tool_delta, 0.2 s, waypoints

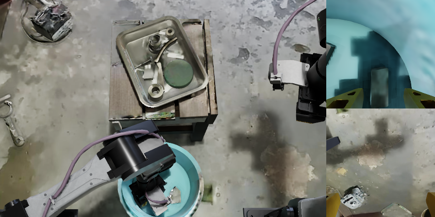R 323 708 271, 1 100 -1, 20 1 98, 91. L -41 1156 65, 9 89 -45, -82 -19 -53, 39. Camera 1201, 0 95 32, 100 0 0

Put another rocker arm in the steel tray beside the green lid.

R500501501499501500499 L497497508500500502499
